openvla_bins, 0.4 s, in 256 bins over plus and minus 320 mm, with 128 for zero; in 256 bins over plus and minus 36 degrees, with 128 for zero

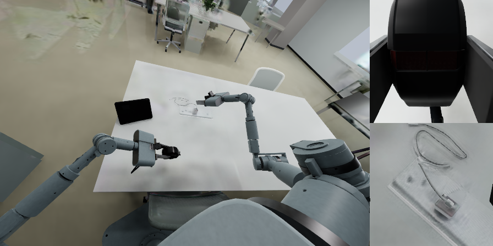R 126 -166 911, -64 -10 76, 71 -46 53, 88. L -98 153 659, 64 30 71, 17 84 -51, 45. Base. Head -34 60. Camera 803, 27 -55 -79

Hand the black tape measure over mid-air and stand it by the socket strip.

128 128 128 128 128 128 254 128 128 128 128 128 128 98 127 126 136 128 128
